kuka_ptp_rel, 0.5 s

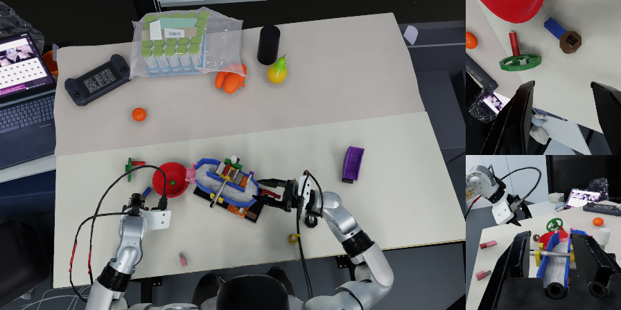R joints -34 -56 27 -8 68 4 51, 290 -29 199, 21 98 6, 98 -20 -10, 33. L joints -8 69 6 -28 42 16 -76, 281 294 99, 54 21 -82, -84 20 -50, 44. Camera 64 33 1021, 36 0 -93, -1 -100 -1

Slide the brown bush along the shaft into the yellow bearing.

R: GRIP(33.8)
L: PTP_REL {A1 1.32, A2 -2.07, A3 -2.53, A4 1.10, A5 2.48, A6 -0.05, A7 3.20}
L: GRIP(53.6)
